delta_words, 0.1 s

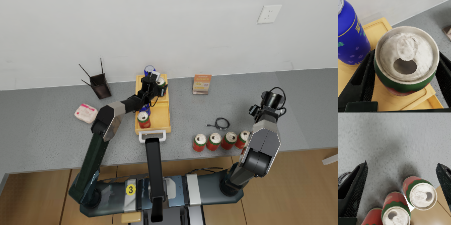R 427 775 442, 40 77 50, 79 -1 -62, 81. L -65 816 666, 36 43 83, 92 0 -40, 64. Camera 978, -2 86 51, 100 2 0

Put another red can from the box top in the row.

R right 0 open 1 L right 1 up 20 near 1 tipaway 1 tipright 1 close 41
